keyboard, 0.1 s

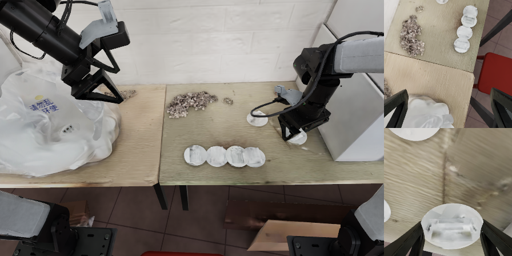R 286 503 380, -1 100 -1, 91 1 40, 66. L -162 287 352, 52 84 14, 28 -1 -96, 97. Camera 552, -1 78 62, 100 2 0

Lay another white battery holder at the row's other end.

R> a6 r1 s4 q6 x10
